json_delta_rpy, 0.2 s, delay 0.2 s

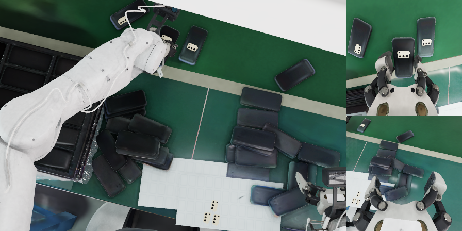R 354 -349 163, 78 22 -58, 27 -96 0, 120. L 622 124 52, 44 -9 -89, -23 -97 -1, 54. Camera 237 2 1148, 17 4 -99, 24 -97 0

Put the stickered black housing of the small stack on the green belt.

{"left": {"position": {"x": 5.6, "y": -1.3, "z": -14.7}, "rotation": {"roll": -0.1, "pitch": -2.3, "yaw": 0.2}, "grip": 0.39}}
